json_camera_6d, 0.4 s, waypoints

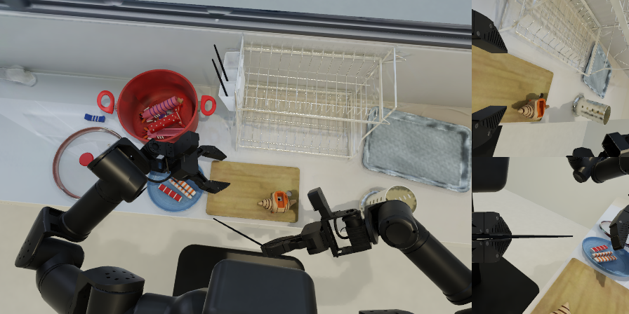R 87 260 856, -83 35 43, 39 -17 90, 5. L -29 44 916, 76 18 62, 13 90 -42, 83. Camera 1019, 0 -29 -96
{"right": {"position": [0.087, 0.260, 0.856], "rotation": [-0.390, -0.921, -0.006, 0.394, -0.173, 0.903], "gripper": 0.005}, "left": {"position": [-0.029, 0.044, 0.916], "rotation": [0.637, -0.400, -0.659, 0.131, 0.898, -0.419], "gripper": 0.083}}

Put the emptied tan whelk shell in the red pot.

{"right": {"position": [0.087, 0.260, 0.856], "rotation": [-0.389, -0.921, -0.007, 0.394, -0.173, 0.903], "gripper": 0.000}, "left": {"position": [0.092, 0.132, 0.943], "rotation": [0.601, -0.416, -0.683, 0.024, 0.863, -0.505], "gripper": 0.084}}
